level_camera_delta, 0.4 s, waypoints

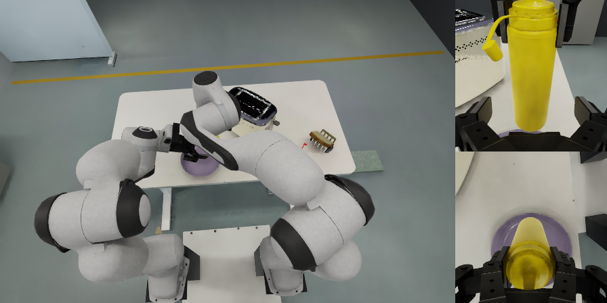R -73 816 507, 0 100 1, -11 1 -99, 41. L -110 886 504, 93 37 5, 6 -2 -100, 85. Camera 1036, -2 88 48, 100 2 0

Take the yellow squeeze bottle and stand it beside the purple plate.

R500500500500500500460 L536511505501501501460
